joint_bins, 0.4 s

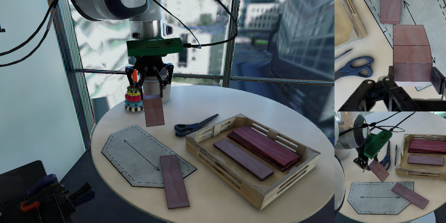R joints 3 5 5 -129 -2 134 -52, 530 64 201, 1 -4 -100, -88 47 -2, 55. Camera 202 -431 463, 54 69 -47, 78 -62 -1

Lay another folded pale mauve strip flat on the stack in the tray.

118 139 124 146 128 122 102 112
